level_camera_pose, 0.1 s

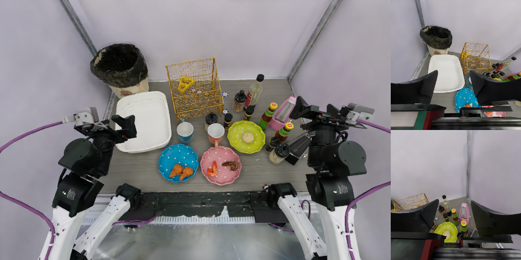R 353 426 337, 24 -27 93, 97 12 -22, 88. L -270 485 328, -4 2 100, 98 -20 4, 88. Camera 849, -2 86 51, 100 3 0
R588607334524473593597512478088 L432621332496502600598480504088

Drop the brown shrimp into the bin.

L436623332501506600598481500088
